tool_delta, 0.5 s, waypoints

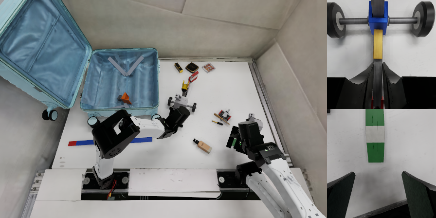R 353 792 266, 22 81 54, 93 -1 -37, 81. L 73 822 440, 27 54 79, 95 1 -33, 14. Camera 850, -1 86 51, 100 1 0

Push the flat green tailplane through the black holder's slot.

R519495500501509502501 L500500500500500500486
